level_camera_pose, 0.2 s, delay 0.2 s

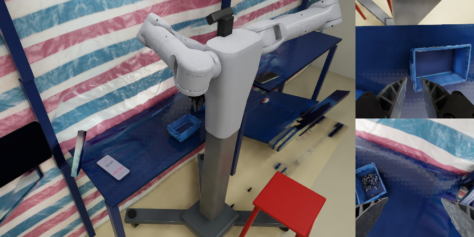R 299 767 1395, -53 82 22, 39 1 92, 82. L 91 860 1100, -15 97 -16, -75 -22 -62, 21. Camera 968, 0 64 77, 100 0 0
R575692599447582522539501592082 L523715525485597484425478438021

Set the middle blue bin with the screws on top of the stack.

L518708544505600495409503459029
